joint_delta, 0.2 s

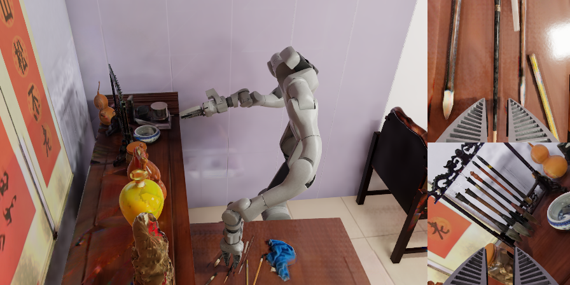R joints -97 -30 -20 -152 63 5 -53, 502 -148 486, 97 3 -25, -18 -62 -77, 37. L joints 72 61 25 -78 41 -23 -58, 319 464 32, -1 1 -100, -88 48 1, 28. Camera 517 1572 1486, -8 -82 -56, -99 10 0

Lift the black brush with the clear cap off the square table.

R500500500500500500500499 L489490508517508493508499
